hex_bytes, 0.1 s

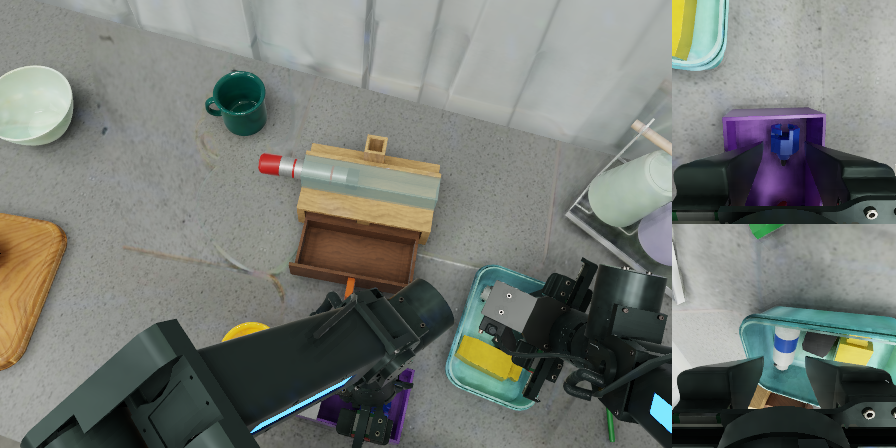R 248 720 177, -17 87 46, -43 35 -83, 43. L 52 742 68, 10 97 -21, -26 -17 -95, 43. Camera 780, 0 92 39, 100 0 0

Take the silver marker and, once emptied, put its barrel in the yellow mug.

8007FA7DC8008008007B88027FC7DA8008008007C8
